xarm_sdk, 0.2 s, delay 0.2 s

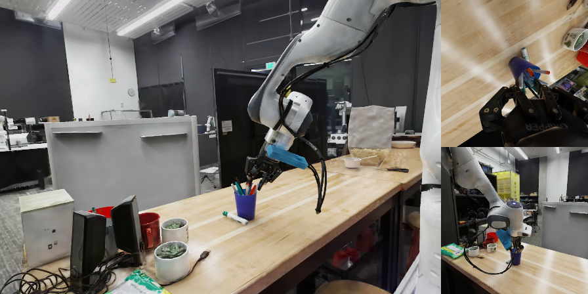R 517 -64 122, 42 22 -88, 38 84 39, 42. Camera -26 547 358, 76 -64 -12, -65 -76 -4
arm.set_servo_cartesian([516.6, -64.3, 121.6, 156.1, 15.4, 149.1])
arm.set_gripper_position(406)

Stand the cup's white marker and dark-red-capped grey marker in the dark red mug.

arm.set_servo_cartesian([514.0, -67.6, 119.1, 157.1, 16.1, 149.1])
arm.set_gripper_position(4)
